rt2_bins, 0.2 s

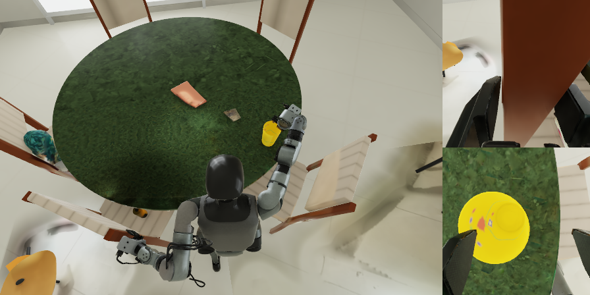R 398 -256 178, 37 -14 -92, -64 -76 -14, 81. L -75 445 47, 46 82 -33, 88 -45 11, 43. Camera -175 7 1029, 48 3 -88, 1 -100 -2

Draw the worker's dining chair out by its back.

0 128 128 128 128 128 128 0 120 126 128 128 128 127 255
